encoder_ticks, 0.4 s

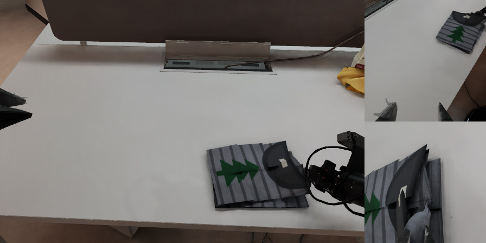R joints -14 89 37 10 -37 15, 378 -288 62, 70 44 -57, 5 -82 -57, 12. L joints 16 73 81 -65 50 51, 305 243 287, 50 -67 -55, -80 -60 1, 36. Camera -33 -36 608, 71 5 -70, 7 -100 0
1894,3064,2466,2164,1629,2218,12,2225,2876,2964,1312,2612,2633,36

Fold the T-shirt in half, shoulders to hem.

1894,3064,2466,2165,1629,2218,37,2225,2876,2964,1312,2612,2633,37
